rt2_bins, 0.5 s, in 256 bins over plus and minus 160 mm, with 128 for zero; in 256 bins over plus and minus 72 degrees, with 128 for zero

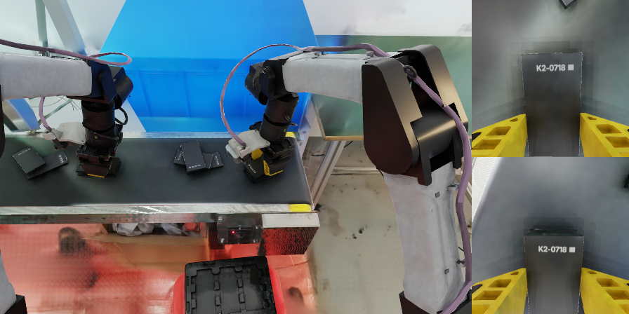R 363 -98 29, -14 15 -98, 86 51 -5, 44. L 375 276 25, -1 26 -96, 100 -5 -3, 43. Camera -53 -5 577, 62 -4 -78, -4 -100 3

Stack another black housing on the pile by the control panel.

0 128 128 128 128 128 128 159 128 128 128 128 128 128 158
